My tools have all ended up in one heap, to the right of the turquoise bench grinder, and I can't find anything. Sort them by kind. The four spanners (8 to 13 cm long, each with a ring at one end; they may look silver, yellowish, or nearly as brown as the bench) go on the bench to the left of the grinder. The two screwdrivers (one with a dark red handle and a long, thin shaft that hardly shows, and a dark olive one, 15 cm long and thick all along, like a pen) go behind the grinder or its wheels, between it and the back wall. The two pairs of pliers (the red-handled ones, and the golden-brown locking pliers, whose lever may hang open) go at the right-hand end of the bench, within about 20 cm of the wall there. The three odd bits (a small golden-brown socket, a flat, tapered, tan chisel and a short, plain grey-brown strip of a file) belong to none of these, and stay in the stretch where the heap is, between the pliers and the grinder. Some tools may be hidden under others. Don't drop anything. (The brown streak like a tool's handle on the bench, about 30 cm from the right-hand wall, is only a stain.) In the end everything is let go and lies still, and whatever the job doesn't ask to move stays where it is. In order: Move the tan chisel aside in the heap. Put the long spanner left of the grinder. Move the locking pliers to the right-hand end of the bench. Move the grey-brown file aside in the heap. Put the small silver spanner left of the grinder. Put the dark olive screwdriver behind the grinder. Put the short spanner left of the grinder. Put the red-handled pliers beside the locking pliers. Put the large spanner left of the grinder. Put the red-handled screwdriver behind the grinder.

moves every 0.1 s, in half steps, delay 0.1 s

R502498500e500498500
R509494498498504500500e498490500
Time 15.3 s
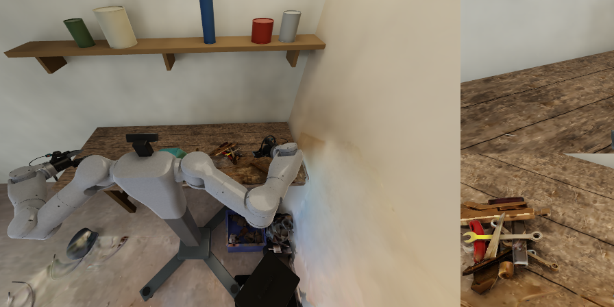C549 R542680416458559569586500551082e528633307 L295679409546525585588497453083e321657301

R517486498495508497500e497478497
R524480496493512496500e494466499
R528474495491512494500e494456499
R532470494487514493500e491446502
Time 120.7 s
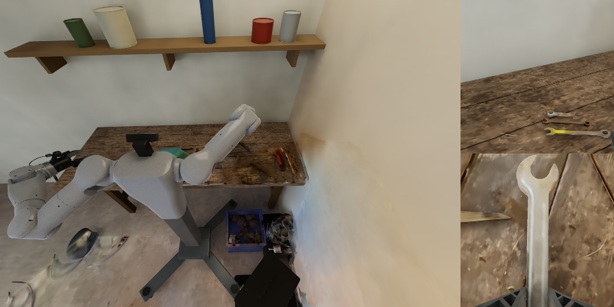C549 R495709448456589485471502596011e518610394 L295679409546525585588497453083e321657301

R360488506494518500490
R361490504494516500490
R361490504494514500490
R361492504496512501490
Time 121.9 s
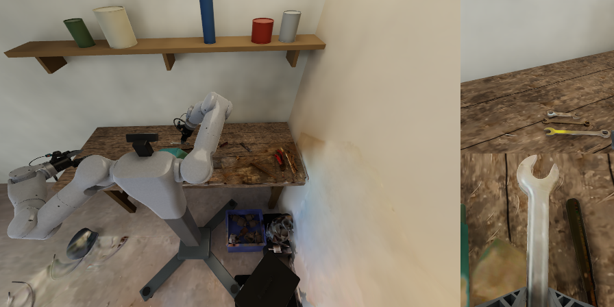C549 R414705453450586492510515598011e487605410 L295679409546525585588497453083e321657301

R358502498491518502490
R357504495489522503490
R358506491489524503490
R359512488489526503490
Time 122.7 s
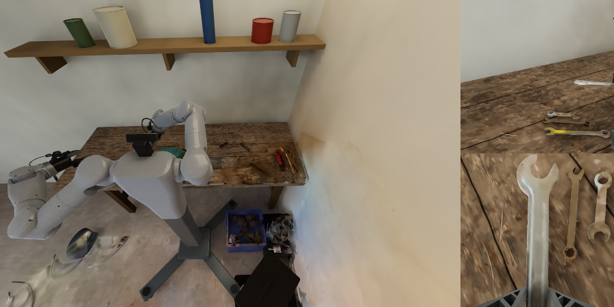C549 R360708452443582498543532584011e455619416 L295679409546525585588497453083e321657301

R414588458496506501490
R447586458
R469574466
R488552483
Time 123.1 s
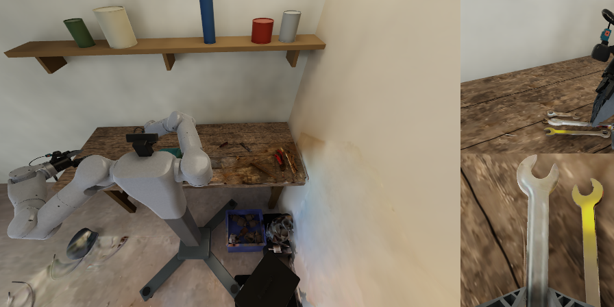C549 R345724445442582498546534582011e441631414 L295679409546525585588497453083e321657301

R494540492e480520491
R498520500500500500514e484506492
R498508500502498499510
R496500499500500500507
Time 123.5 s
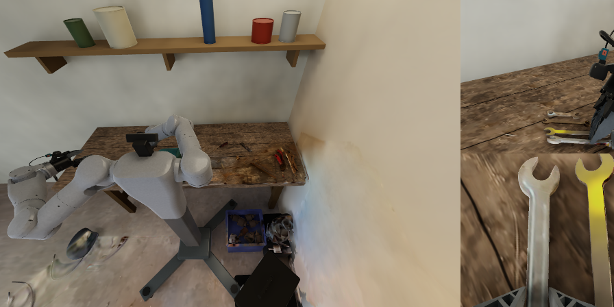C549 R344729444443582498546534582020e439635413 L295679409546525585588497453083e321657301

hold
hold
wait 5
R506474508
R513448516
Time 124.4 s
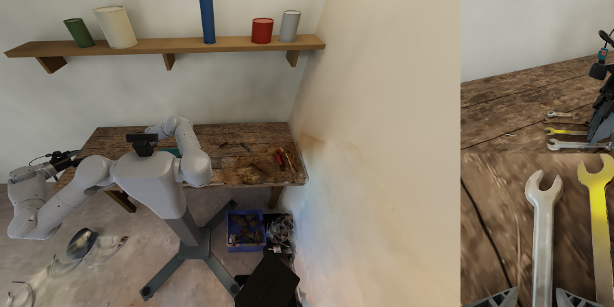C549 R344728444443582498546535582020e439633413 L295679409546525585588497453083e321657301

R523412531507490496500
R530392538514480493500
R566400543519474490500
R599424541519470488500
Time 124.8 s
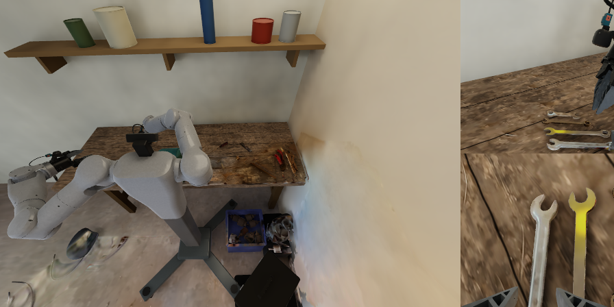C549 R349713448446584496538528588020e442623413 L295679409546525585588497453083e321657301

R629458538515474489500
R636476534513478491500
R644490528511478490500
R640490527513476491500
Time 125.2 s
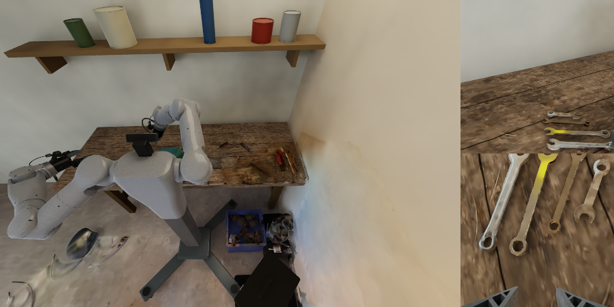C549 R373705454453588495521516596020e453610413 L295679409546525585588497453083e321657301

R640490525511476490504
R640490525511476490500
R640492525511476490500
R641492523509476490500
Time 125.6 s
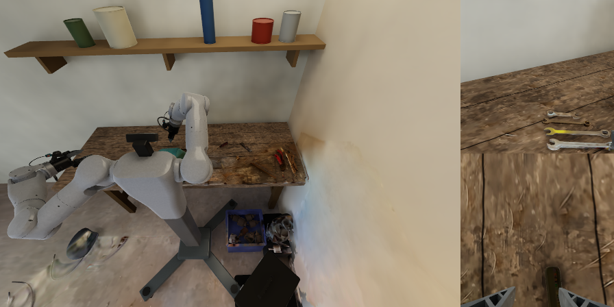C549 R400704459461592494502507600023e465602411 L295679409546525585588497453083e321657301

R639492522508476492500
R636492524508476492500
R637492522506474491500
R637492522506474491500
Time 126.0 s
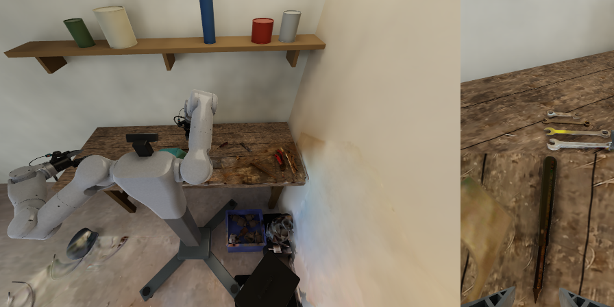C549 R431703463470595492479502598023e476599409 L295679409546525585588497453083e321657301

R638492524508476492500
R638492524506476491500
R638492524504474491505
R638494524506474493505e552518498
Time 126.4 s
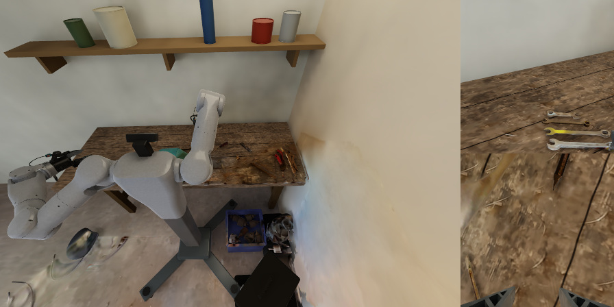C549 R458702467478597491459499591025e484600408 L295679409546525585588497453083e321657301

R635498519504474493500e552524498
R633498519504476493500
R611498517503480495500
R592500513501486496500
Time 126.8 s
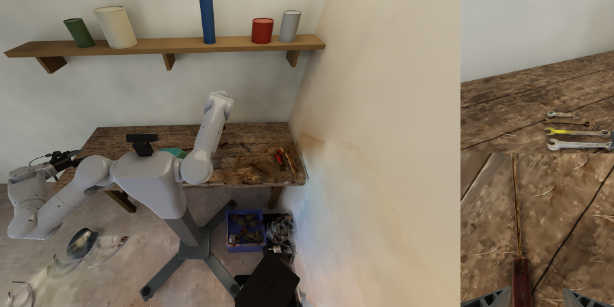C549 R483701471484598491443499582027e492603408 L295679409546525585588497453083e321657301

R550502506500492498500
R520504501
hold
hold
